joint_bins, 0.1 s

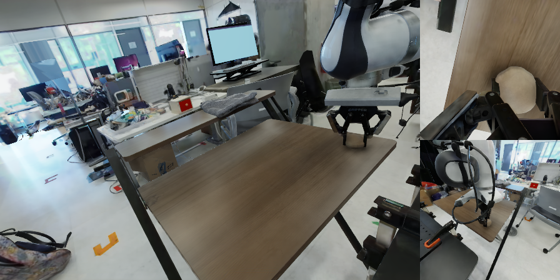R joints -2 43 -13 -123 23 166 38, 516 -176 16, 2 -4 -100, 95 31 0, 42. Camera 285 416 341, 80 -45 -40, -56 -80 -21

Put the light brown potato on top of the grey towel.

131 121 126 123 126 129 123 4
